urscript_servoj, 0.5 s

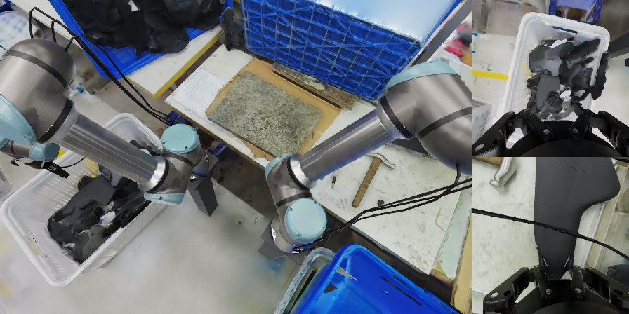R joints 50 -52 87 -125 -90 34, 607 -565 13, 0 0 -100, 96 28 0, 55. L joints 201 -56 113 -147 -90 -74, -324 694 -72, 0 0 -100, 9 -100 0, 88. Camera -226 -145 954, 34 23 -91, 57 -82 0
servoj([0.8753, -0.9096, 1.5177, -2.1774, -1.5730, 0.5932]) # right
rq_move(94) # right
servoj([3.5159, -0.9824, 1.9723, -2.5596, -1.5724, -1.2847]) # left
rq_move(0) # left

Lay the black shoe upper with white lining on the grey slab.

servoj([0.8745, -1.0059, 1.4711, -2.0324, -1.5730, 0.5925]) # right
rq_move(211) # right
